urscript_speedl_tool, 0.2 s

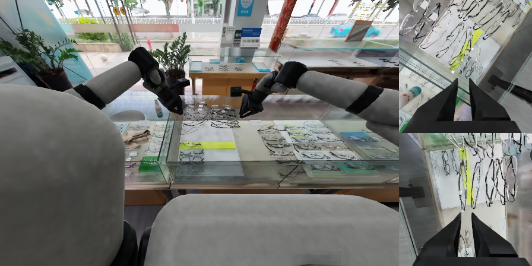R 196 356 470, -33 94 12, 14 -7 99, 21. L -91 341 473, 40 90 17, 59 -11 -80, 23. Base. Camera 439, 0 71 70, 100 0 0

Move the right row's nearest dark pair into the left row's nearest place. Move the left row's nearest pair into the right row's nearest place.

speedl(in_tool([0.078, -0.002, 0.052, 0.13, 0.00, 0.03]), a=5) # right
rq_move(192) # right
speedl(in_tool([0.017, 0.077, 0.059, -0.13, 0.03, 0.08]), a=5) # left
rq_move(192) # left
set_base([0.000, 0.000, 0.00])
